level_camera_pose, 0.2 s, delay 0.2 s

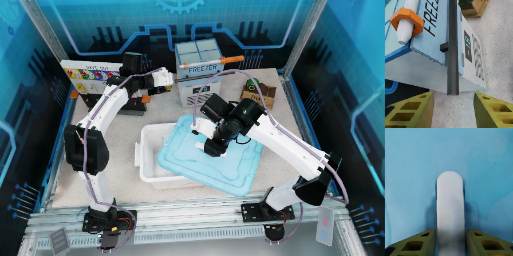R 67 705 363, -28 95 9, 41 4 91, 24. L -95 689 655, 70 51 50, 17 57 -81, 35. Camera 945, 0 85 53, 100 0 0
R517676341472595509541504591024 L476672414570551550517557419035

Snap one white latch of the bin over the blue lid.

R501673346463593504509499600010 L476672414570551550517557419036
